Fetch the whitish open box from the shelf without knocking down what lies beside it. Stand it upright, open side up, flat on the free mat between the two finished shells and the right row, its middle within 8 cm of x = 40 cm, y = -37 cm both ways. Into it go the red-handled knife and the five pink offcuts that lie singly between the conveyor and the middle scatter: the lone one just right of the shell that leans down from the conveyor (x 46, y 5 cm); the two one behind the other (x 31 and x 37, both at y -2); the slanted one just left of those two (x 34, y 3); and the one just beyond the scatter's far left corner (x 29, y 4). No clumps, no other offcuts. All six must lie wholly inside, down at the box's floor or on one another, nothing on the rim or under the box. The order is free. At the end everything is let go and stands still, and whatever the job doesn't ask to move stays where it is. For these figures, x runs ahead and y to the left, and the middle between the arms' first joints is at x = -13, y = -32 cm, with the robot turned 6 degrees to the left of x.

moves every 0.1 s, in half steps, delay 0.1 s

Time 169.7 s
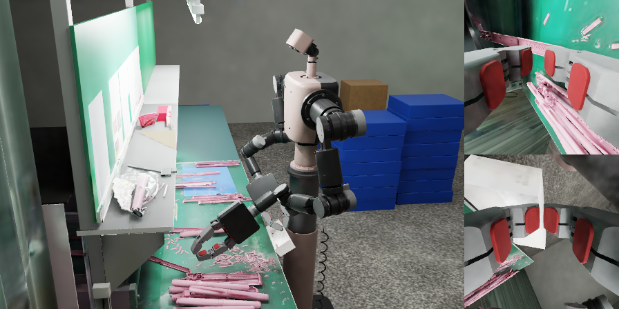C520 R558757694540565435587452505009e559682804 L463741619419552471552585508024e579680599

L500522504e522512526
L500520504e529514531
L504518500
L502518500
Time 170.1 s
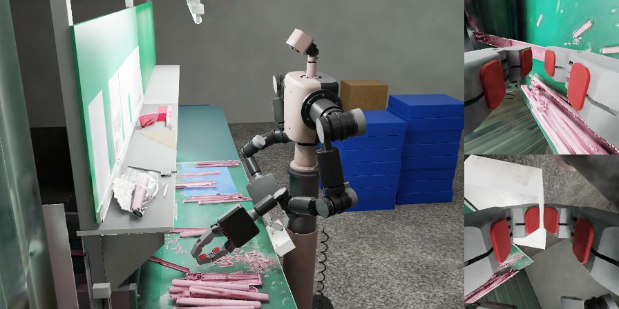C520 R558757694540565435587452505009e559682804 L463746620419552472551585509024e582682602

L500516502
L500514502e525508529
L500512502e531510533
L504514498
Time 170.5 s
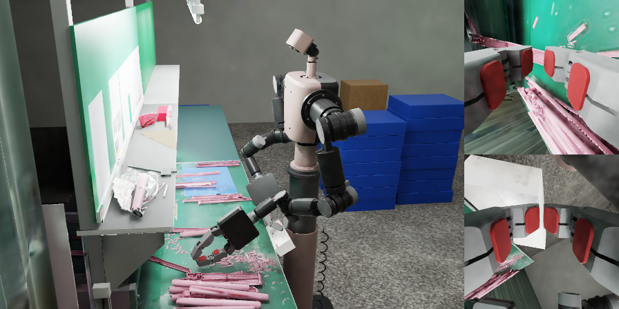C520 R558757694540565435587452505009e559682804 L463749621419551472551586508023e585683605

L500512500
L500510502
L500508502e510504519
L500504500e514504519
